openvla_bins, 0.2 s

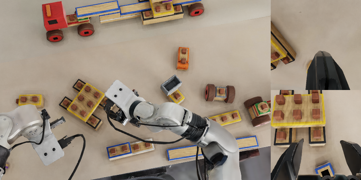R -58 35 900, -57 -14 81, 57 -78 27, 55. L -228 111 824, -5 31 95, -86 47 -20, 0. Camera 929, 0 -32 -95

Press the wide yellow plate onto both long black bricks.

127 128 129 128 128 128 174 127 129 128 128 129 130 0
